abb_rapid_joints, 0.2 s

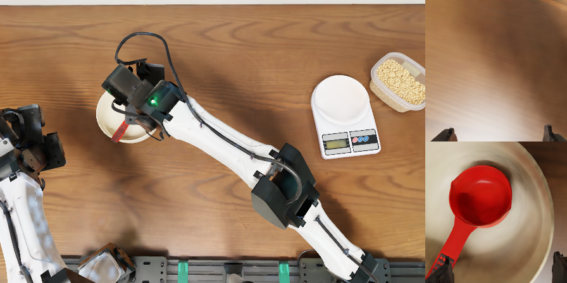R joints 54 138 131 -55 10 51, 365 202 131, 40 25 -88, 7 -97 -25, 49. L joints 35 70 51 -41 9 19, 260 408 161, 48 17 -86, 26 -96 -4, 43. Camera 27 36 894, 32 1 -95, 1 -100 -1
T_ROB_R: MoveAbsJ [53.8,138.3,130.9,-55.4,10.0,51.0], vmax, fine, tool0;
T_ROB_R: g_MoveTo 48.7;
T_ROB_L: MoveAbsJ [35.4,70.3,50.7,-40.6,8.6,18.9], vmax, fine, tool0;
T_ROB_L: g_MoveTo 43.0;

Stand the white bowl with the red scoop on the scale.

T_ROB_R: MoveAbsJ [54.3,138.4,131.1,-55.2,11.1,51.9], vmax, fine, tool0;
T_ROB_R: g_MoveTo 49.6;
T_ROB_L: MoveAbsJ [35.4,70.3,50.7,-40.5,8.6,18.9], vmax, fine, tool0;
T_ROB_L: g_MoveTo 43.5;
